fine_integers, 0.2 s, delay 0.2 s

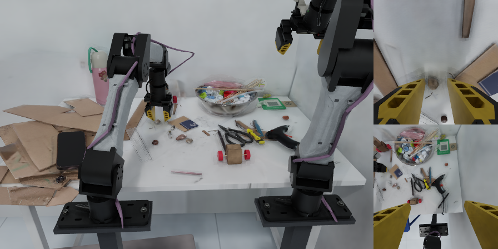R 271 -277 320, 47 0 -88, -2 -100 -1, 94. L 473 126 18, 2 -2 -100, -19 -98 1, 39. Camera -477 65 509, 88 -4 -48, -4 -100 0
27090,-27698,31968,-30435,346,-7672,9440,47309,12583,1821,31135,-2977,368,3894

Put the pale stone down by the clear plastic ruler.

27082,-27695,31966,-30435,347,-7667,9440,46676,13074,1430,31264,-2853,-32,3877
